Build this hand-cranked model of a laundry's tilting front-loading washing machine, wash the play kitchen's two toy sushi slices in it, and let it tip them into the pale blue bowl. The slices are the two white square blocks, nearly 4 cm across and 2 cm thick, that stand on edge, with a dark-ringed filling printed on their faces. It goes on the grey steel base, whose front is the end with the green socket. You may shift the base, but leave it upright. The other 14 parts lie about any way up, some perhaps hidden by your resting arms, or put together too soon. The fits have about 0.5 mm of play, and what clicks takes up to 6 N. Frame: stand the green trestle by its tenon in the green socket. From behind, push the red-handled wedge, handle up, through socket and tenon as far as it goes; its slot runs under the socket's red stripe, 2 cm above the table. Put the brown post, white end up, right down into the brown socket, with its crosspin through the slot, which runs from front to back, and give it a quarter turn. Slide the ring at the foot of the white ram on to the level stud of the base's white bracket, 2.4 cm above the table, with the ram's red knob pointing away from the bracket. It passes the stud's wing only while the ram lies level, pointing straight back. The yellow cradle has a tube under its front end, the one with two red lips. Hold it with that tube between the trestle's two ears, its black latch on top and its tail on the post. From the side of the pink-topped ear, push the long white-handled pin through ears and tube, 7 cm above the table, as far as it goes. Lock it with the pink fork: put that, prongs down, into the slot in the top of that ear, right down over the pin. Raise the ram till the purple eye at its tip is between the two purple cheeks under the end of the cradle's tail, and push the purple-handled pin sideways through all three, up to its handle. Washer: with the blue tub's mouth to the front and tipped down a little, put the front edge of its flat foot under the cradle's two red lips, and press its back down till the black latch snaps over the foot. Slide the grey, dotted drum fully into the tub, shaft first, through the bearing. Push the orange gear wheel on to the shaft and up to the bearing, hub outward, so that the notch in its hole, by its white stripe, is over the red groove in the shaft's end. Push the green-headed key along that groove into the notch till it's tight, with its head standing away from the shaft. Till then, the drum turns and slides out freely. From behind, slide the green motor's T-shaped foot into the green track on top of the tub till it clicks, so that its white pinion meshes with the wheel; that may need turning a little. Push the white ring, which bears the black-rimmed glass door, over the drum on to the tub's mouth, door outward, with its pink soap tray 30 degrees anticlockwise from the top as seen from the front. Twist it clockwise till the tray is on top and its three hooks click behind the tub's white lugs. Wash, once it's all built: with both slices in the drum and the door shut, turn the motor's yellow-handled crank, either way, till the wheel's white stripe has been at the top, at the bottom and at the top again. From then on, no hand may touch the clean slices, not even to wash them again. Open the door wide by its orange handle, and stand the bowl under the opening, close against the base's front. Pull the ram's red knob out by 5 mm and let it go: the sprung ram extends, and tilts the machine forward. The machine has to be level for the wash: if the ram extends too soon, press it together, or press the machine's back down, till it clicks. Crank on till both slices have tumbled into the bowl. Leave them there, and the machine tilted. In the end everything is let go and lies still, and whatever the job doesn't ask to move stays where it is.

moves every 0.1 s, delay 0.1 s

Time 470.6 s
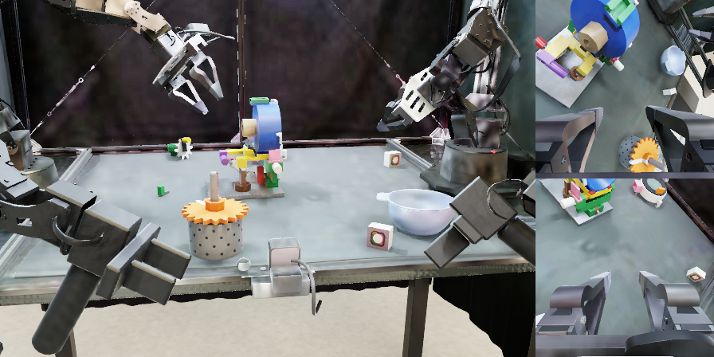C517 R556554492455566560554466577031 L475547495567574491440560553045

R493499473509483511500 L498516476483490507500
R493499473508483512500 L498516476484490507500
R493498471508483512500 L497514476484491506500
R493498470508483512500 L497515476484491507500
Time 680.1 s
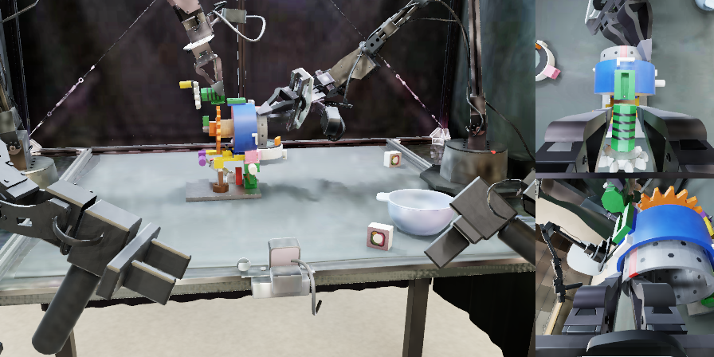C517 R496554513424525440486584553003 L476545517542591506483501599024

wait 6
L501500500
L503500501
L503500501
L503500500
hold
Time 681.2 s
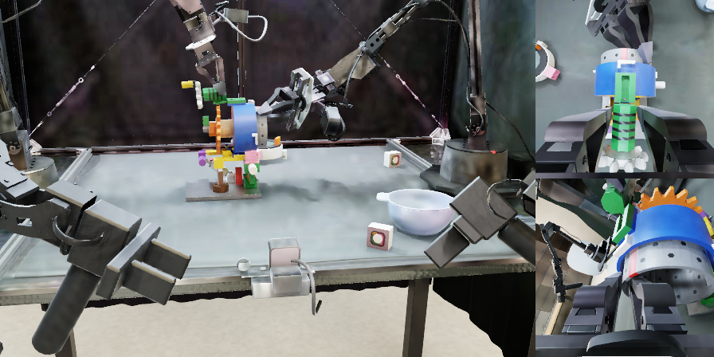C517 R496554513424525440486584553003 L477545518542591506483502599024

L502500500500500501490
L502500500
L503499500
L503499500
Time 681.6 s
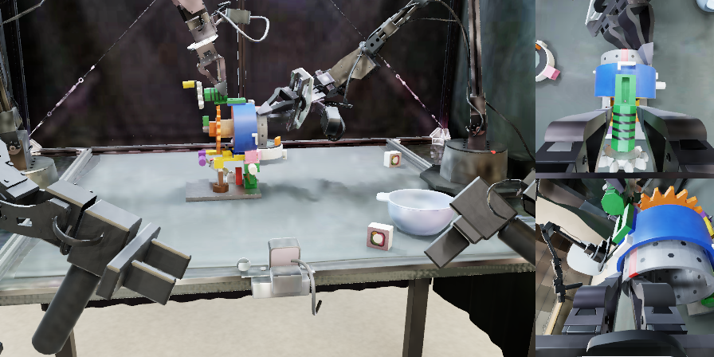C517 R496554513424525440486584553003 L478545518541591506483502598024

L503498500
L503499500
L502499500
hold
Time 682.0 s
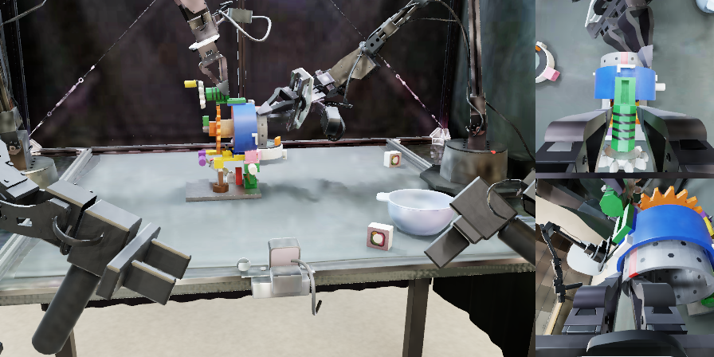C517 R496554513424525440486584553003 L478545518541591506483502598024

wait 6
L502500500500500501490
L504500500
L504500500500500502490
L504499500
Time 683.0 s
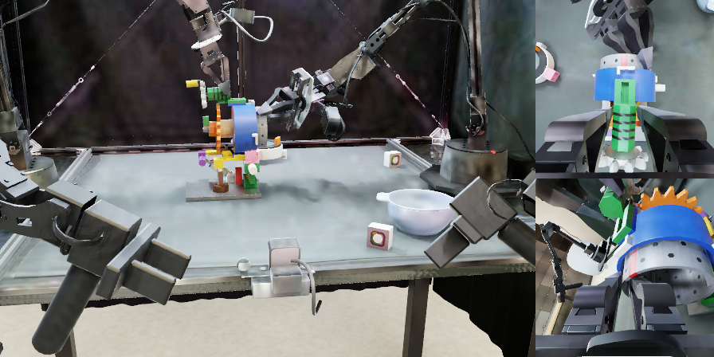C517 R496554513424525440486584553003 L480545518540592506483501598024

L504499501499500502490
L504499501
L504500500
L504500500
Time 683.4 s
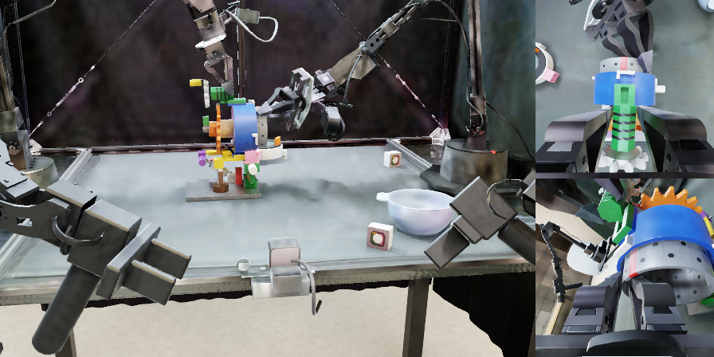C517 R496554513424525440486584553003 L481545518538592505483502599024

L504500501
L504500501
L504499501
L504500501
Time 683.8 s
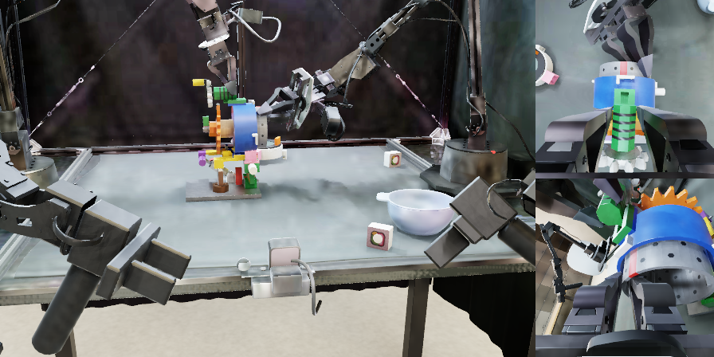C517 R496554513424525440486584553003 L482545518538592505483502598024

L504500501
L504499501
L505500500
L505500500500500501490
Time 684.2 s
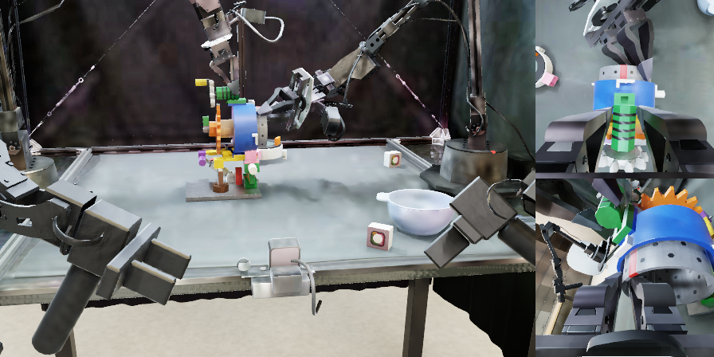C517 R496554513424525440486584553003 L484545518538592505483502598024

L505500501
L505500501
L504500501
L504500500
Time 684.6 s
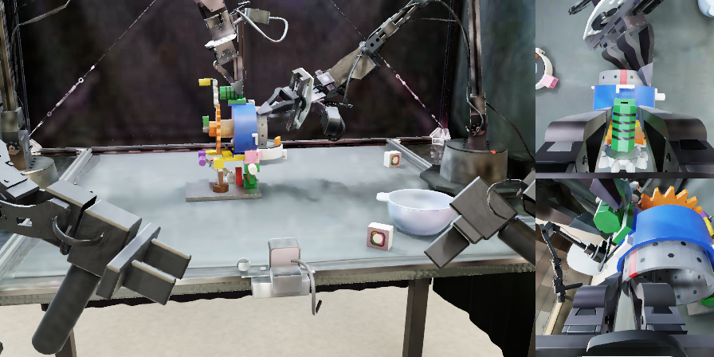C517 R496554513424525440486584553003 L486545519537593505482502598024

L503500501
L503499500500500501490
L504499501
L505499501
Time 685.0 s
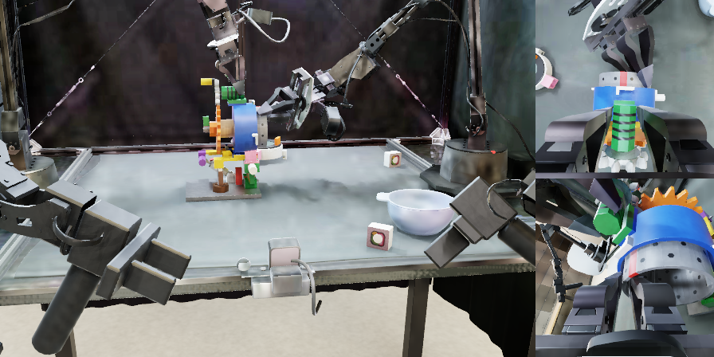C517 R496554513424525440485584553003 L486545519536593505482502598024

L504499501
L504499500
L504500500
L504499500
L504499501
L503499501
L504499500
L503499501
L504499501
L504499500
L504499501
L503499501
L503499501
L504499501
L506499500
L506498501
L507498501
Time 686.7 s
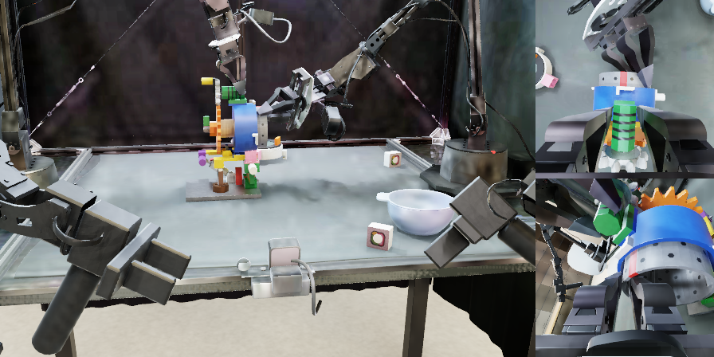C517 R496554513424525439485584552003 L486545519535594505482502598024

L507498501501501499490
L507498501
L507498500
L506498501
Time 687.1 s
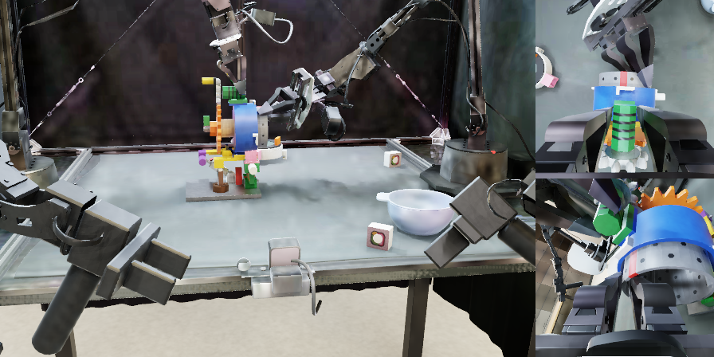C517 R497554513424525439485584552003 L487545519534594505482502598024

L506498501
L506498501
L506498501
L506498501
L506498501
L506498501
L506498501
L506498501
L506498501
L506498500
L506498500
L506498500
R500499499500500500540 L503497500500500497521
R501499499500500500540 L499498499500500497521
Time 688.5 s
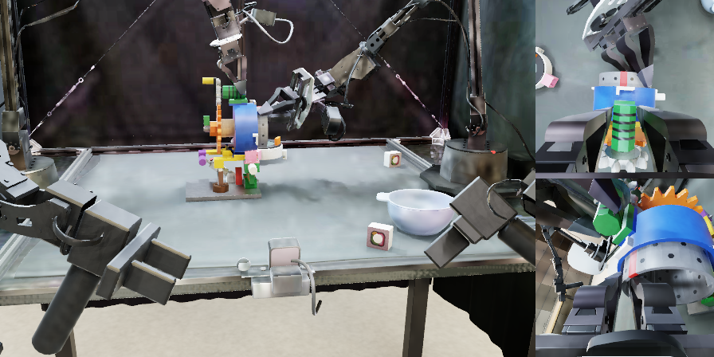C517 R497554513424525439485584552008 L487545519534594505482502598026

R500500500500500500540 L498499499500500499517
R499500501500500500527 L496502499
R512501503500500500514 L491488498
R525501504501500500505 L486474498500501499500
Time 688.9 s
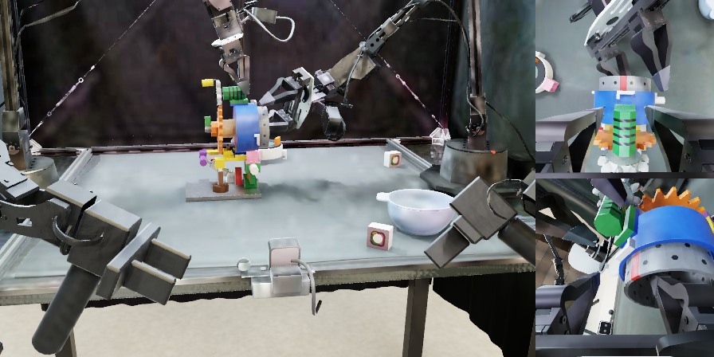C517 R497553512425524439485584552057 L488544519536593505482502598044

R536502497 L480472497
R540504493 L477477497501500499500
R539505489500501498500 L475485498
R535507484498505495500 L472492498500500500500
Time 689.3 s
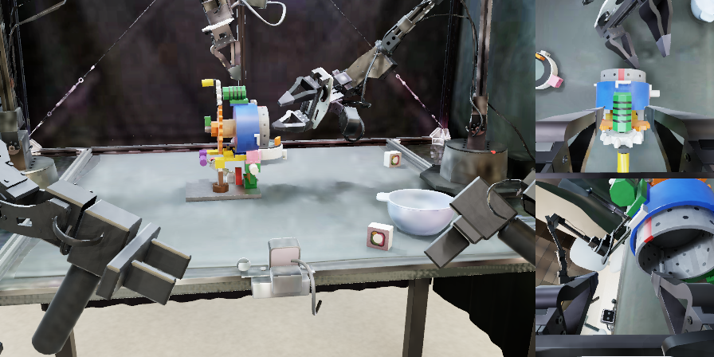C517 R508553509425524438484584553060 L483536517537593505483501599044

R532510478497509491500 L470496498500500498500
R525510478497508491500 L475498500
R520511477496509488500 L476501499500501494500
R516512478494512485500 L475503499500502491500
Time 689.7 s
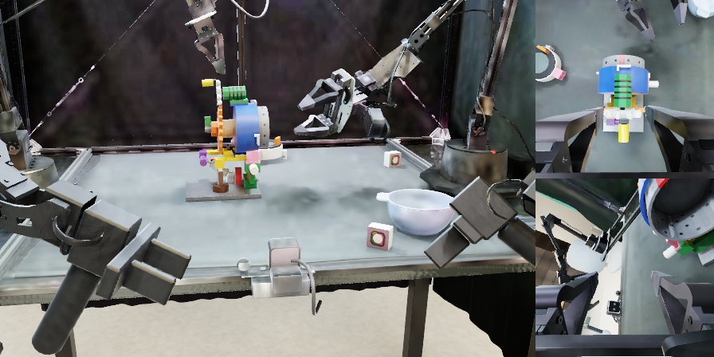C517 R517554502422528444494586551060 L476534516540591506483501599044

R516513474493513484500 L475503499501501489500
R516515473492513483500 L477504500501500490500
R515514474492512482500 L481506499501500492500
R513513476492512482500 L483507499501500493500
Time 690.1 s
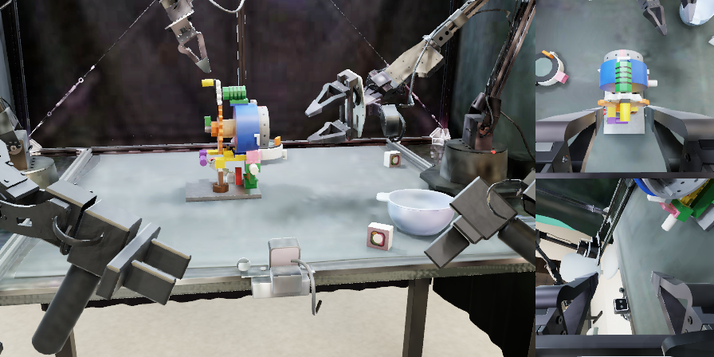C517 R522556492420537453516589543060 L469533516552585507485501599044

R512514478494512481500 L487507499500500495500
R512515480494512481500 L489507500500500497500
R511513481494512482500 L493508501
R508510482494513483500 L495508501
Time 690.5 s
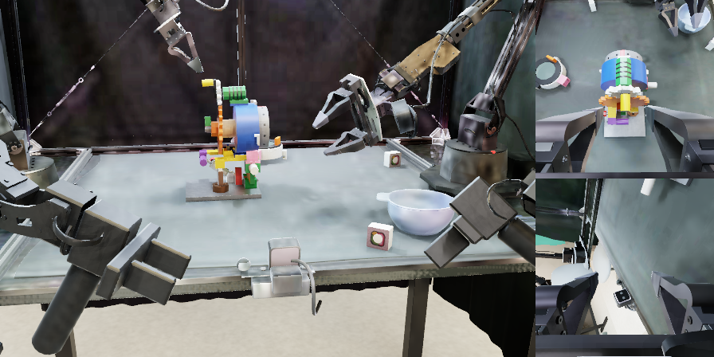C517 R526560484424551460541586531060 L466533515559581508485501599044

R508508481495513483500 L496508501
R509508480495513483500 L496508500
R509509479495513483500 L496508500
R509509478495512483500 L496507500
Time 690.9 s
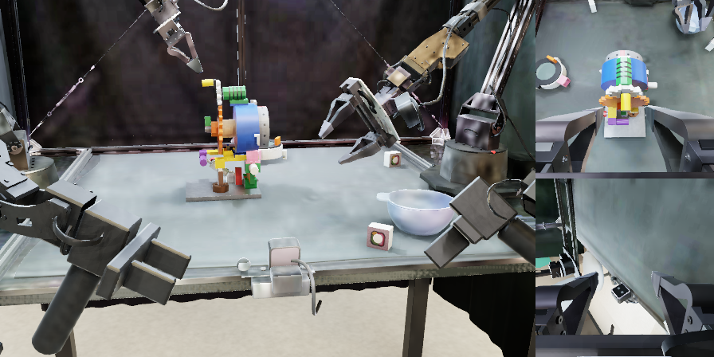C517 R530563476430563467561577517060 L466533516559580508485501599044

R510508477496512483500 L496507501
R510508476496513483500 L496507501
R510508476496513483500 L496508501
R509508477497513484500 L496508500
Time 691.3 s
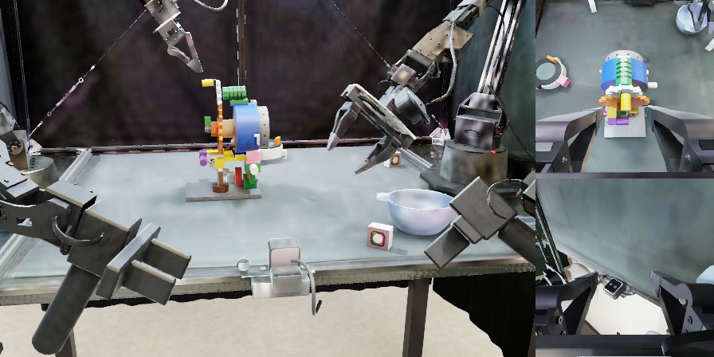C517 R534565468440575472577563502060 L466533516559580508485501599044

R508508480499514484500 L496507501
R507508482500514484500 L496507500
R506509483500514484500 L495508501
R506510484501514484500 L496507501
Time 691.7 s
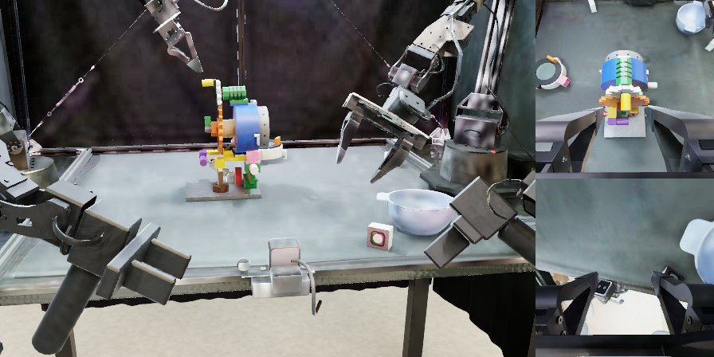C517 R538568460452585479588546487060 L466533516559580508485501599044

R506511484502514484500 L496507501
R506511484502513484500 L496507500
R505512484502514484500 L496507501
R505512485503514484500 L496507500
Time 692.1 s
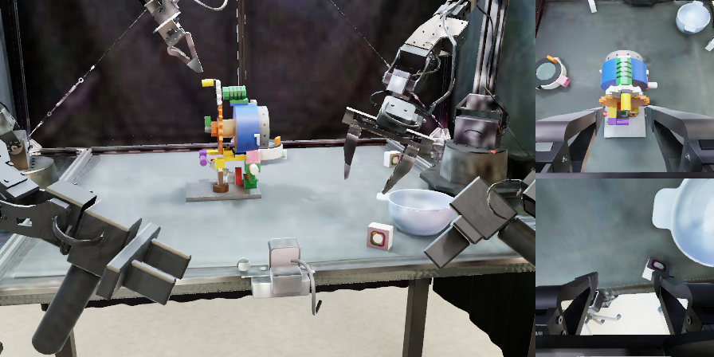C517 R541573454468594487592528473060 L466533516559580508485501599044

R505512486504513484500 L496507500
R504510487504512486500 L496507501
R502507491503509491500 L496507500
R501505493502507493500 L496507500
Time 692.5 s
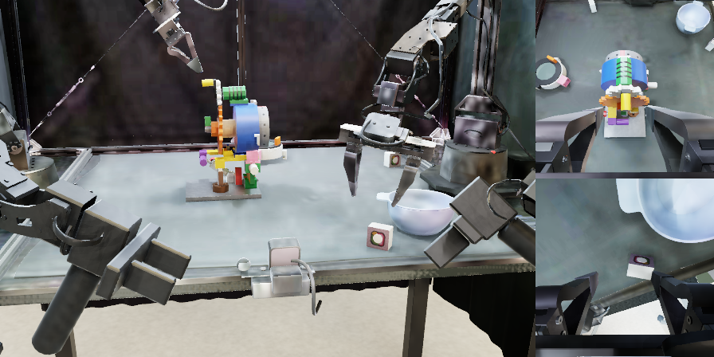C517 R544577449484599495590512459060 L466533516559580508485501599044

R501505494502506493500 L497506501
R501504494502506493500 L498505501
R499502497502504496500 L498502500
R498502497502504497500 L499502500
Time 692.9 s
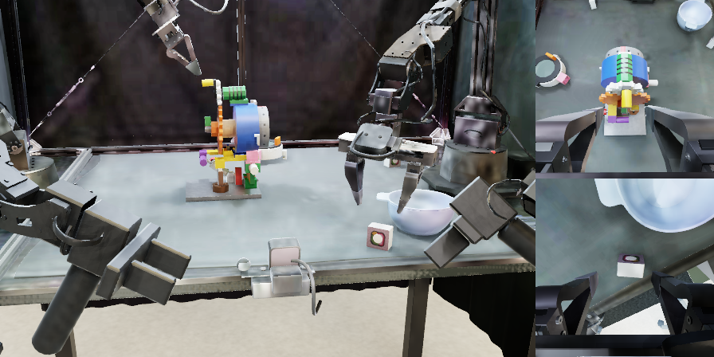C517 R546579447494600498588504452060 L465534516558581508485501599044

R499503496502505496500
R499502497502504496500 L499502500
R499501497502503497500 L499502500
R499500497501503497500
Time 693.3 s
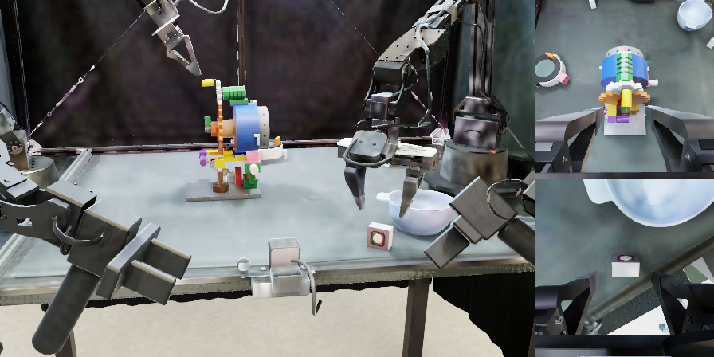C517 R546581445499600500586501448060 L465534516558581508485501599044

R499500499501502498500
R497499500
R496498502
R496498502
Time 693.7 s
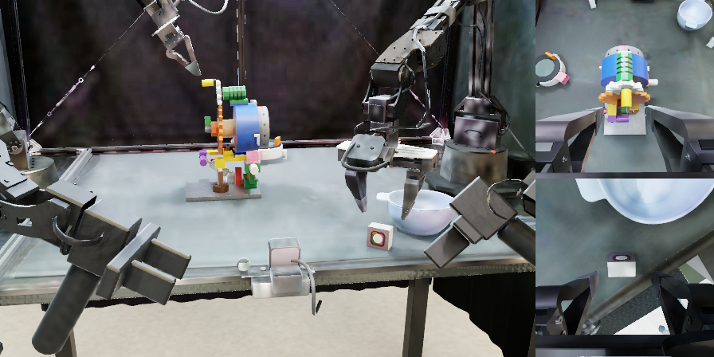C517 R547581444501600500585499447060 L465534516558581508485501599044

R496498502
R496498502
R496498502
R497499502
R496499502
R496499502
R496499502
R496499502
R496498502
R498499502
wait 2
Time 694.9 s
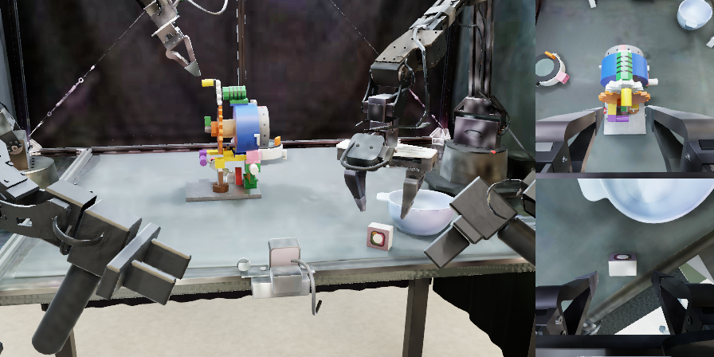C517 R546581444501600500585499447060 L465535516558581508485501599044

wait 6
R500506501
R500512501501501500500
R501517501
R502519503
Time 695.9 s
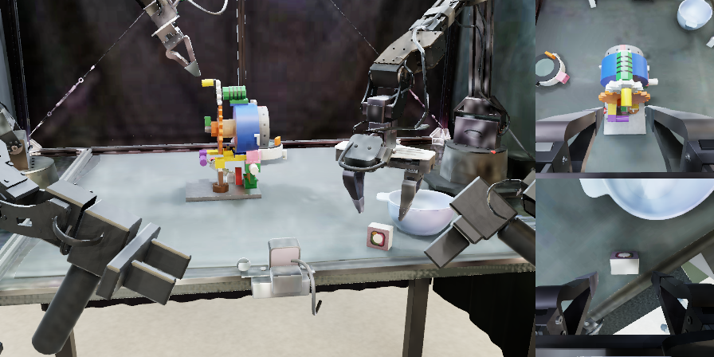C517 R545582444500600500585500447060 L465535516558581508485501599044

R503514503
R503513503
R503513503
R503513503
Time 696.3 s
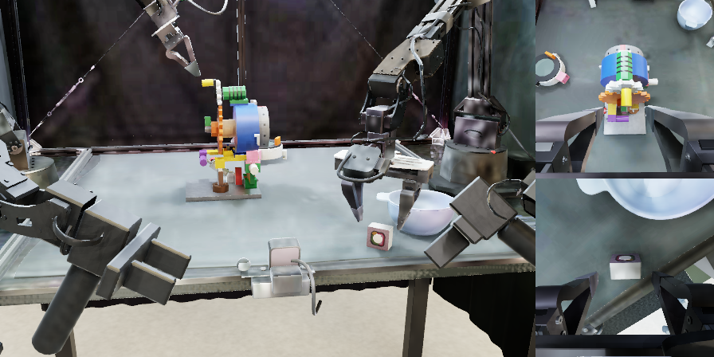C517 R545585444500600500584500446060 L465535516558581508485501599044

R503512503
R503512503
R504512503
R504511503
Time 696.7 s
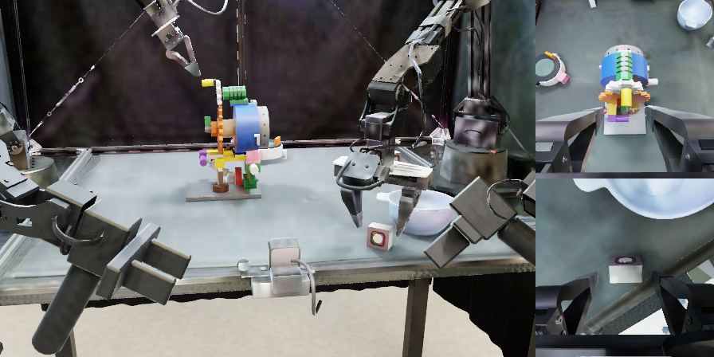C517 R545588444500600500584500446060 L465535516558581508485501599044

R503507503
R503505502500500499500
R503504502
R503504503
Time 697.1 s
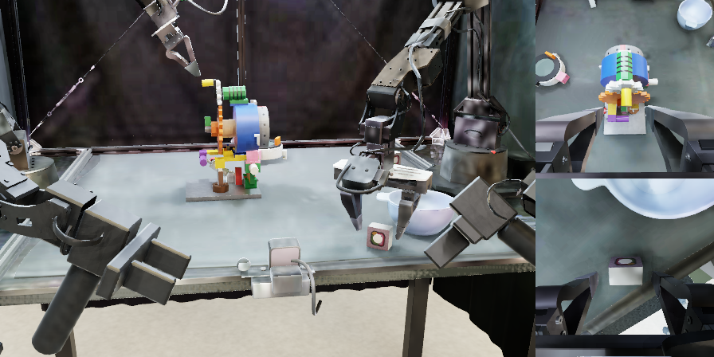C517 R545589444499600500584500446060 L465535516558581508485501599044

R503504503
R503505503
R504504503
R503504503
R503504503
R504504503
R504504503
R504504503
R504504503
R502503502
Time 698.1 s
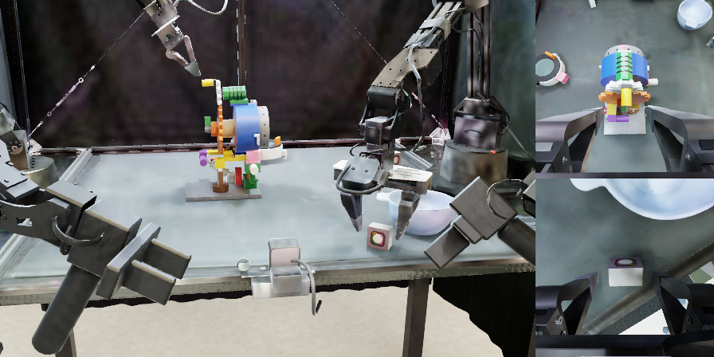C517 R545589444500600500584500446060 L465535516558581508485501599044

R502502501
R501502501
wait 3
R500501501500500500460
R500500501500500500460
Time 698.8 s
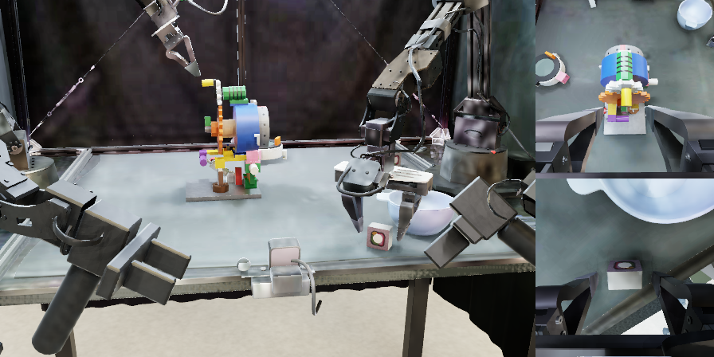C517 R546590444500600500584500446053 L465535516558581508485501599044

R500500500500499500460
R500499500500499500465
R500500500500500500465
R500499500500500500465
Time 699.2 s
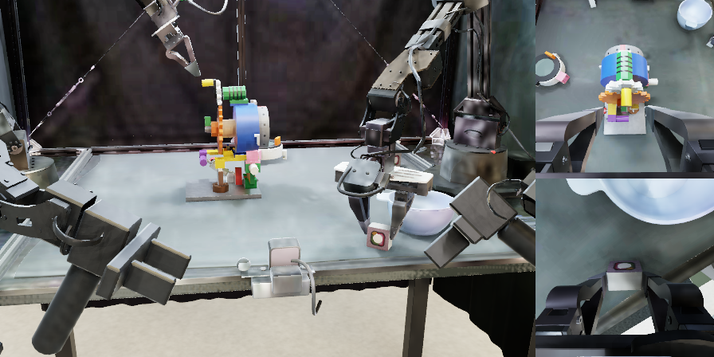C517 R546590444500600500584500446036 L465535516558581508485501599044

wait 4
R499485500499500501490
R498470499
R494465510496503507490
R489466520494506513490
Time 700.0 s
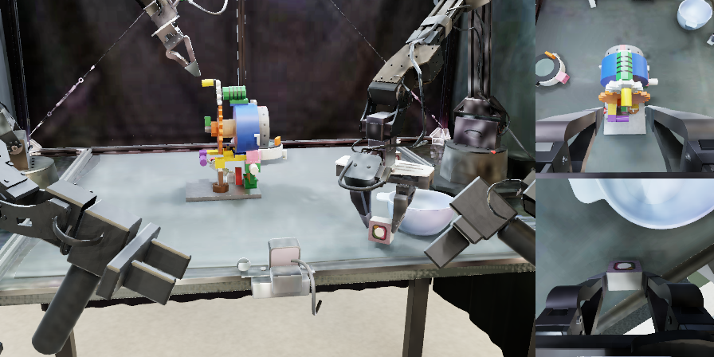C517 R546586446500600501584500446036 L465535516558581508485501599044

R487475529492508516490
R487483532492509517490
R486487532491509517490
R486488532491508517490
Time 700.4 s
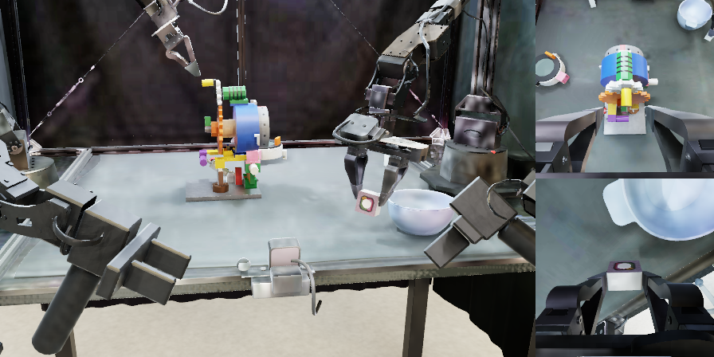C517 R542578455482598493578509438036 L465535516558581508485501599044

R486488532491508517490
R486489533490509517490
R487489532490509517490
R487489533490509516490
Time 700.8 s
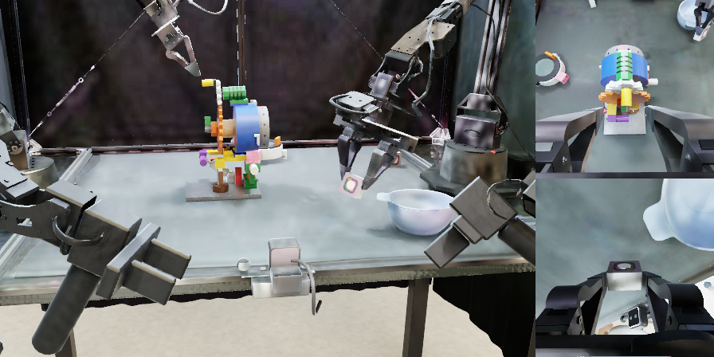C517 R537574467462591485568517428036 L465535516558581508485501599044

R487490533491509515490
R487491535491509515490
R486491536491509515490
R486491537491510515490
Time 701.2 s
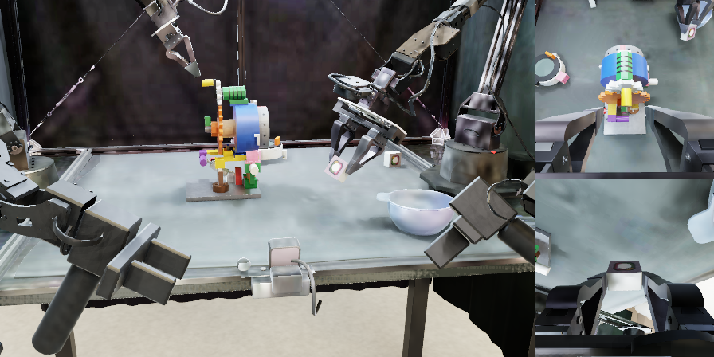C517 R533570480443580481555520419036 L465535516558581508485501599044

R486491537491510514490
R486491536491510514490
R486491536490510514490
R486490536490510514490
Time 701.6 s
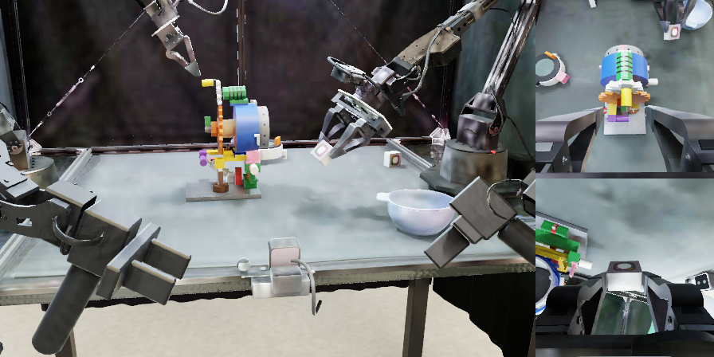C517 R527566493427566481540519410036 L465535516558581508485501599044

R486490535489509513490
R487491534489508512490
R488493532490506511490
R488494530490506510490
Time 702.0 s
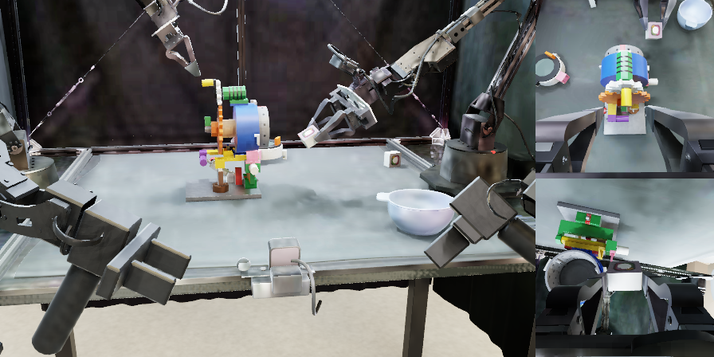C517 R522561507415550484525512404036 L465535516558581508485501599044

R488494528490505508490
R488491527491504508490
R488493524492503507490
R488494521493503507490
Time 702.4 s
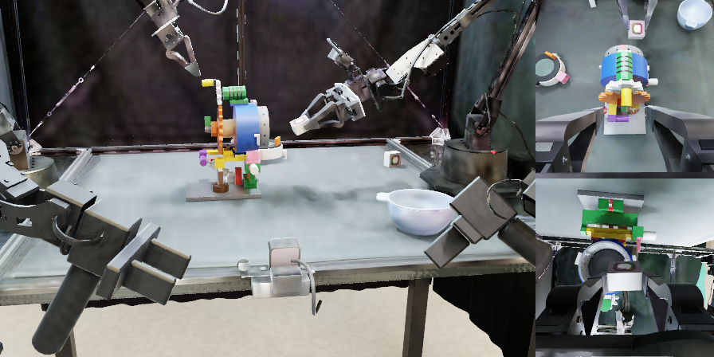C517 R519558518409538486517504402036 L465535516558581508485501599044

R490496512495501505490
R487498508496501504490
R485501506497501503490
R486500505497501502490
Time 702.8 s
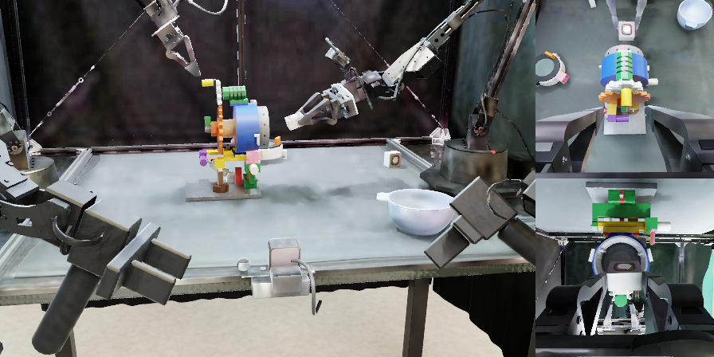C517 R516557523406533486514499401036 L465535516558581508485501599044

R487501503
R488502501
R488502499
R488501497
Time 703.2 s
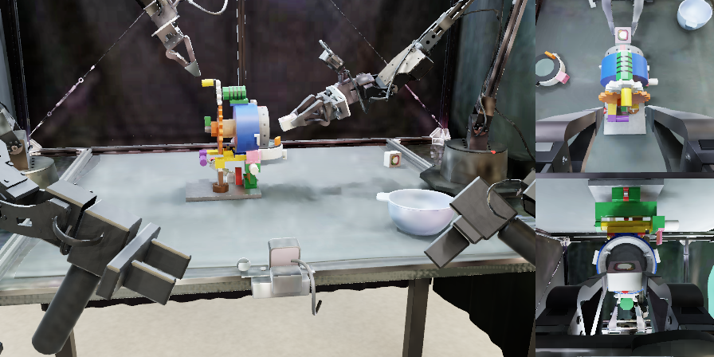C517 R513558524406532487512497401036 L465535516558581508485501599044

R489502495
R490501494
R491501495
R493499496
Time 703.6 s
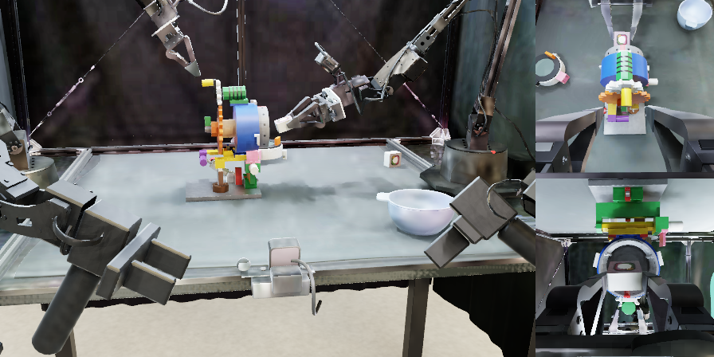C517 R511559525406532488512497401036 L465535516558581508485501599044

R495499495
R495499495
R496499496
R496499496
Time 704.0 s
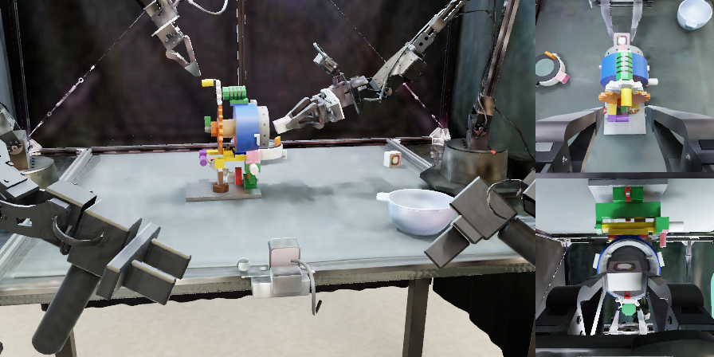C517 R510560524406532488512497401036 L465535516558581508485501599044

R496498495
R496499495
R496498495
R496498496
R496499496
R496499496
R496498496
R496499496
R496498495
R496499496
R496498496
R496498496
R496499496
R496499496
R496499496
R496499496
R496499496
R496498496
R496498496
R496499495
R496499496
R496499496
R496499496
R496498496
R496499496
R496499496
R496499496
R496499496
R496498496
R497499496
R498499497
R499500498
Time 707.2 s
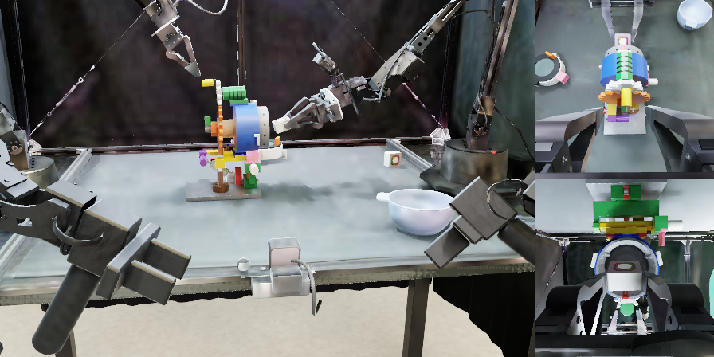C517 R509559524406531487513497401036 L465535516558581508485501599044

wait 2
R492502497
R485505496
R482507496
R481505496
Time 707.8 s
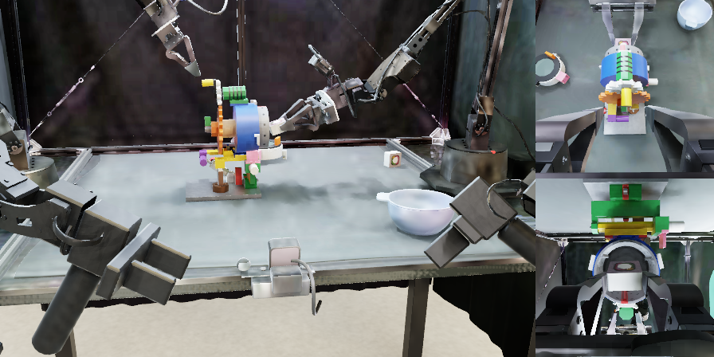C517 R506561523406531487513497401036 L465535516558581508485501599044

R482504496
R484503497
R489502498
R491501499
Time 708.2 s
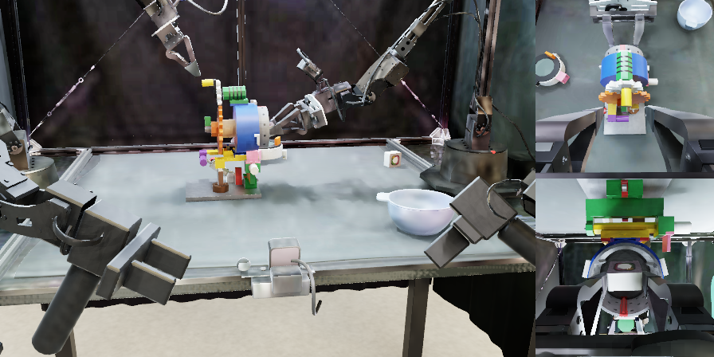C517 R501562522406531486513497401036 L465535516558581508485501599044

R491500498
R494500498
R495501498
R494500499
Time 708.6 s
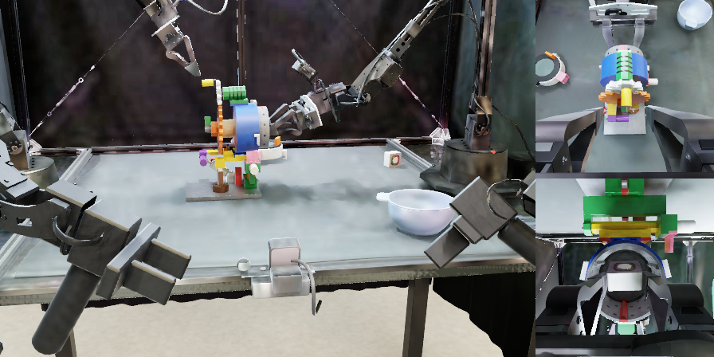C517 R498563522406531487513497401036 L465535516558581508485501599044

R494500498
R495500498
R496501498
R495500499
